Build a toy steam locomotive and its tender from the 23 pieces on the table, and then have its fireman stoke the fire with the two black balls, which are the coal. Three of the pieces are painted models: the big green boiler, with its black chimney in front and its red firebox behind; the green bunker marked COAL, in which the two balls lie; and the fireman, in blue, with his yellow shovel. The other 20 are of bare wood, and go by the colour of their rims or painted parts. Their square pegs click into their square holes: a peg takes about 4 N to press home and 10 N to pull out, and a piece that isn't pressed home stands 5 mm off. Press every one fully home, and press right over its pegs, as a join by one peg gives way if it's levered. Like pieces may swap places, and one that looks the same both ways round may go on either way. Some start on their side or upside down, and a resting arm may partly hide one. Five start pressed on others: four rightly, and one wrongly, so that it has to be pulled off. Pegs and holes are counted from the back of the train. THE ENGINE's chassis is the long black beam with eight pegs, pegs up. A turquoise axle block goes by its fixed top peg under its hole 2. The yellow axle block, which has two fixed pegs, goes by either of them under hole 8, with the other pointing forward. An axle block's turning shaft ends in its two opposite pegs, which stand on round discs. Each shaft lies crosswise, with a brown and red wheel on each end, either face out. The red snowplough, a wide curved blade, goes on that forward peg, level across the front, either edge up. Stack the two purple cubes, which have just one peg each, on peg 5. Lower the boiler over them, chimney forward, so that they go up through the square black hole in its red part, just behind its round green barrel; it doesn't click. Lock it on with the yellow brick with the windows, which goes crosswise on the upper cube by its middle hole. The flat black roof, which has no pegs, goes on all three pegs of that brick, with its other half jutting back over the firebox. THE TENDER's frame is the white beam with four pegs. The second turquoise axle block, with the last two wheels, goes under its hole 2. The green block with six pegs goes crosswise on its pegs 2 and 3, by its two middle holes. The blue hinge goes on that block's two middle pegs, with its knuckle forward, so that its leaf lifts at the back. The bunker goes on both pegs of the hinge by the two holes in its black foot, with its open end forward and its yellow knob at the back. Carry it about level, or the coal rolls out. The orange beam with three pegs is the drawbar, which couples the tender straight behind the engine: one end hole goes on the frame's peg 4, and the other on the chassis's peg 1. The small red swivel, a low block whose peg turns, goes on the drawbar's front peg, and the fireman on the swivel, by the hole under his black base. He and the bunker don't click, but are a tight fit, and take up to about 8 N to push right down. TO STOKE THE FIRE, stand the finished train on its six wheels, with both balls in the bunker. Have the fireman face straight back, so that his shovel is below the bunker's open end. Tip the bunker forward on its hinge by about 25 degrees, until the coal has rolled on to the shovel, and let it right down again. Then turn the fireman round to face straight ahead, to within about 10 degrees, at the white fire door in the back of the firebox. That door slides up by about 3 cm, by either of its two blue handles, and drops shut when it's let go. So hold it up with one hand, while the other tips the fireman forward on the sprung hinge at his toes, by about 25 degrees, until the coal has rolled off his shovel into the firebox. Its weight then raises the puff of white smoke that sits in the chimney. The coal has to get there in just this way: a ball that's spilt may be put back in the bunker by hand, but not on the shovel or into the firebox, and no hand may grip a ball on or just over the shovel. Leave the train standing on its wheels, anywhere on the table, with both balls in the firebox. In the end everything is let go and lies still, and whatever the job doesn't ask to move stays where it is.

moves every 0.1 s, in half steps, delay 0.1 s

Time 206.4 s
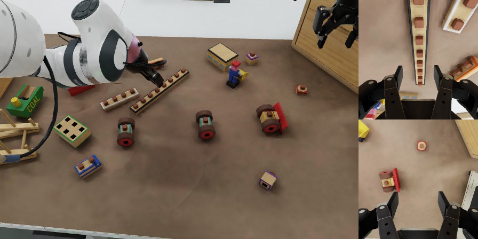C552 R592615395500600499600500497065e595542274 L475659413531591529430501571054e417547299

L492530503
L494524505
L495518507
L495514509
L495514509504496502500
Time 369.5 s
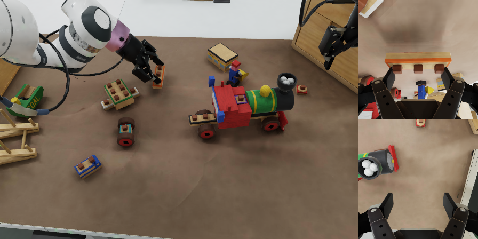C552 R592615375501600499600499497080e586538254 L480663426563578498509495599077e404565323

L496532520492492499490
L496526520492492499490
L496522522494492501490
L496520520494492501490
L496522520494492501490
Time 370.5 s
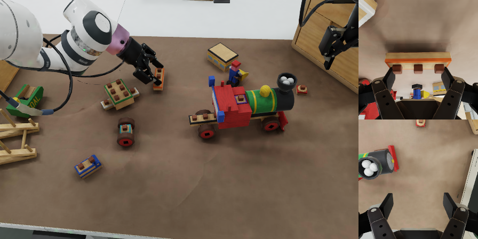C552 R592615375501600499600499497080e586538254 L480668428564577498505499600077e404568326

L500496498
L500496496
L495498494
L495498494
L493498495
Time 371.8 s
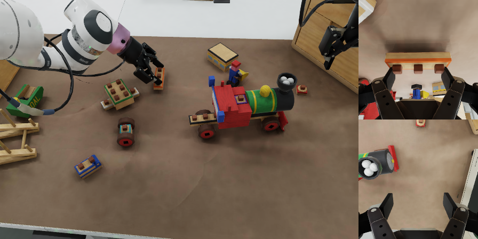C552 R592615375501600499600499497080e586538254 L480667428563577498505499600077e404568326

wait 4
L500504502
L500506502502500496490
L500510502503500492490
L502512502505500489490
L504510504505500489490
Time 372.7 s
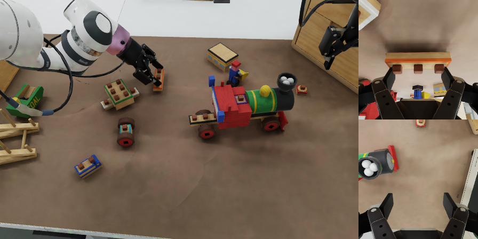C552 R592615375501600499600499497080e586538254 L479668427563577497505499600077e404568325

L509508507505500489490
L513506509505500491490
L515506511505500491490
L515508513505498491490
L513508513505498491490
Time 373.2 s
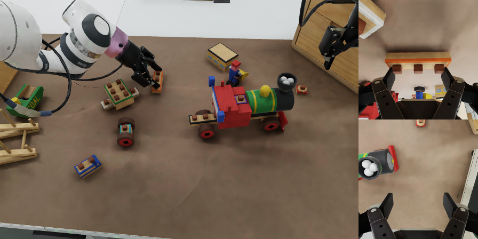C552 R592615375501600499600499497080e586538254 L478670426564577497506499600077e403568325

L513508513505498491490
L513506515505498491490
L513504515505498491490
L513504515505500491490
L515504515505500491490
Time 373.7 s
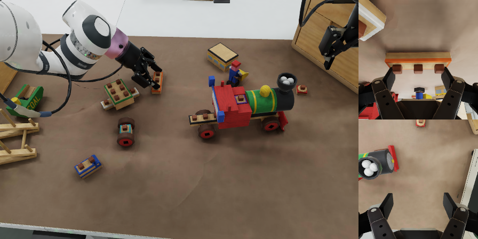C552 R592616375501600499600499497080e586538254 L478670426564577497505499600077e403568325

L513504513503500492490
L509504511501500494490
L505502510
L505502508
L505504506
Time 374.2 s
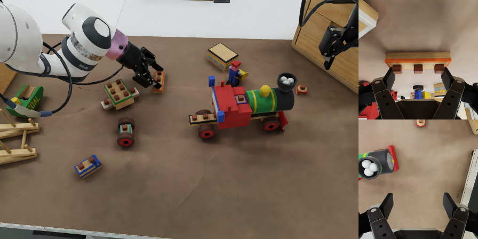C552 R592615375501600499600499497080e586538254 L480670427566575499505497600077e403569326

L502504504
L500504502
hold
hold
hold
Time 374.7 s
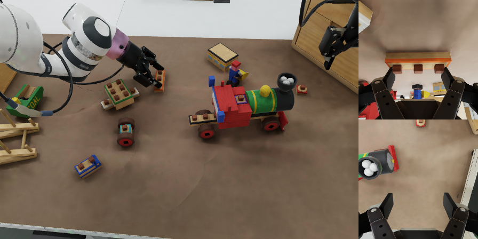C552 R592616375501600499600499497080e586538254 L480670428567574499505497600077e403570327

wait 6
L500502498
L500500498
hold
hold
hold
hold
L500500498500502500514
L500500498500502500511
L500500498500502500511
L500498498500500500506
L498490500
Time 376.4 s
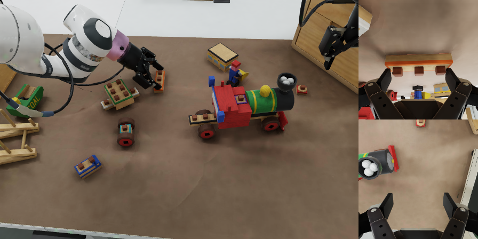C552 R592615375501600499600499497080e586538254 L480671428567574498506497600088e403570327

L498490500
L498490500
L498490500
L498490498
L498492496
L498494496
L498494496
L497496494
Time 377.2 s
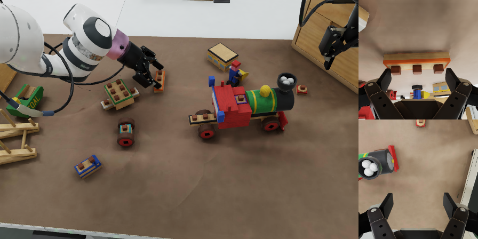C552 R592616375501600499600499497080e586538254 L480671428567574499505497600088e403570327

L497496494
L497498494
L499500494
L499502492
L499502494
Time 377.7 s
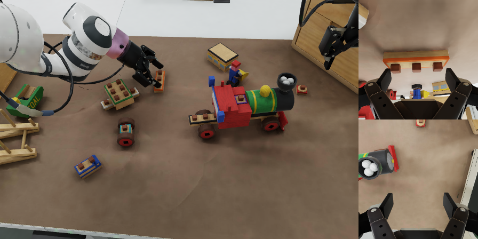C552 R592616375501600499600499497080e586538254 L480670428567574499505496600088e403570327

L497500494
hold
hold
hold
hold
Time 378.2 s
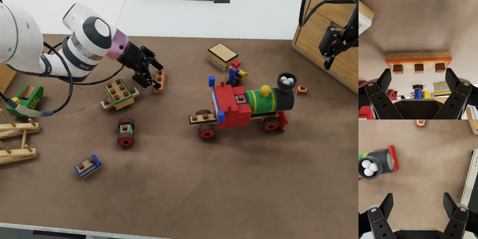C552 R592616375501600499600499497080e586538254 L480670428567574499506497600088e403569326

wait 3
L502468500502504502500
L502436500502506504500
L500436500511516509500
L498448500520526516500
L494472499524536522500
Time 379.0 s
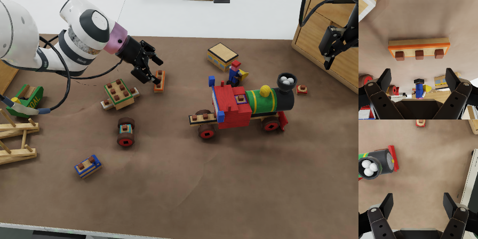C552 R592616375501600499600499497080e586538254 L480663427566575498509495599088e403566324

L496490498526542526500
L496498500526546526466
L496500502528548525466
L496498504526550524468
L494498503526552524484
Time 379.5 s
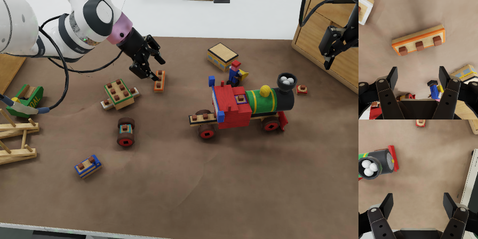C552 R592616375501600499600499497080e586538254 L479660425555584495532484593062e406563321

L492498503524552524500
L492498503522554524500
L492498503520554522500
L494498505520554522500
L494500505518554522500
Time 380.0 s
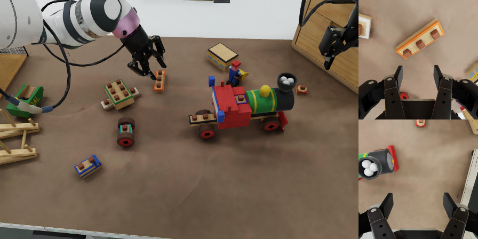C552 R592616375501600499600499497080e586538254 L478659422541591492560480578054e409563321

L494500505518556522500
L494500505516556521500
L495500507514556521500
L495502507512556521500
L495504509510558519500
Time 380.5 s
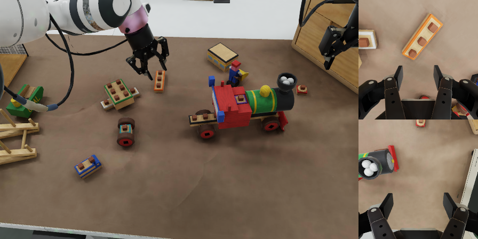C552 R592616375501600499600499497080e586538254 L477657420527596489582483554054e412563321

L497508510508558519500
L499510514508558517500
L502514518506558518500
L504516520504558518500
L504518522501558516500
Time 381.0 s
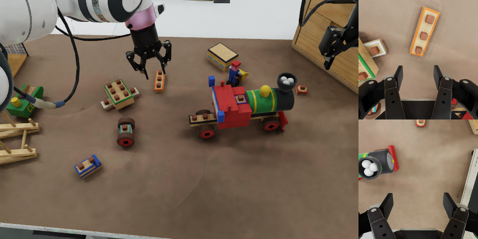C552 R592616375501600499600499497080e586538254 L475656417511598486597492524054e415564321

L504520524499558516500
L504528526501544512500
L505534528501528506500
L505538528500518502500
L502538526500512502500
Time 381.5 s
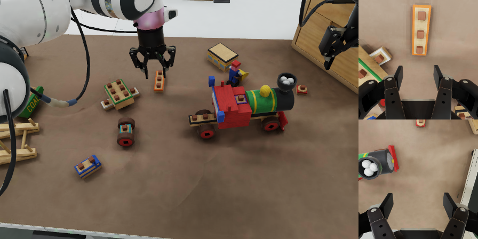C552 R592616375501600499600499497080e586538254 L475658417500599484600500500054e419568323

L502536524502510502500
L506534524502510502500
L508530523502510502500
L508526523504510502500
L508522525504510502500
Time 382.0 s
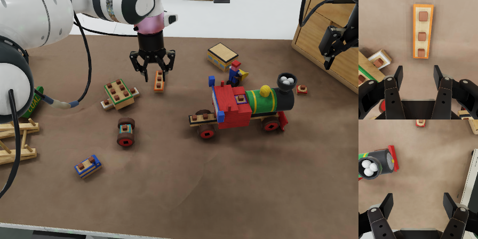C552 R592616375501600499600499497080e586538254 L475661416500599483600500499054e419569325

L508518525504508500500
L508518525504508500500
L508516525504508500500
L508516525504508500500
L508516523504506500500
L508514519
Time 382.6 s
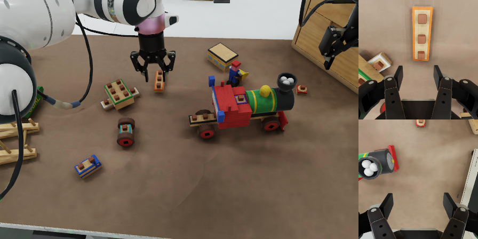C552 R592616375501600499600499497080e586538254 L475662418499599484600501497054e420571325

L507508513
L505502508
L500498504
L498496500
L498496498
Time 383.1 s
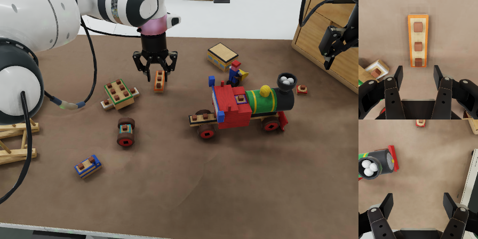C552 R592616375501600499600499497080e586538254 L476664420499599484600500495054e421573327

L498498496
L498498496
L498498496
L498498496
L498498496
L498498496
L498498496
L498514496
L497528494
L497534494
L500536496
L500534498
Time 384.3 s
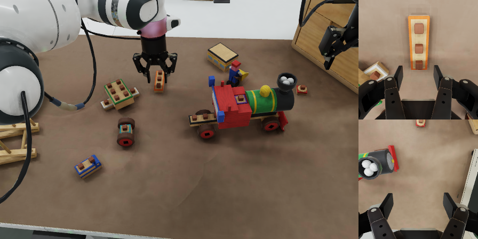C552 R592616375501600499600499497080e586538254 L476667420499599485600500495054e421573327

L502532500
L502530500
L504528502
L504528502
L504526502
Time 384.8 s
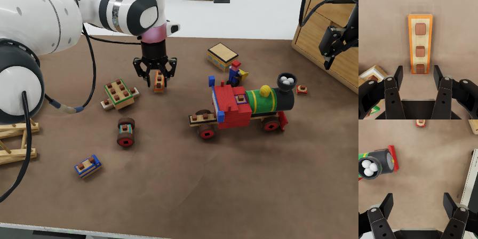C552 R592616375501600499600499497080e586538254 L475670419499599485600501495054e420574327

L504526502
L504522502
L504518502
L504514502
L504512504
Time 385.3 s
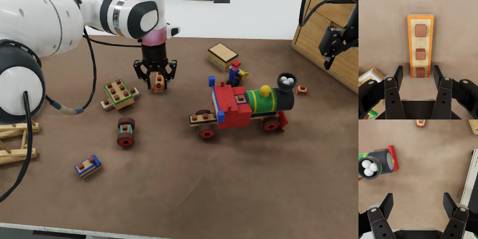C552 R592616375501600499600499497080e586538254 L475673419499599485600500495054e420574328

L504510502
L504508502
L502504502
hold
L500498504
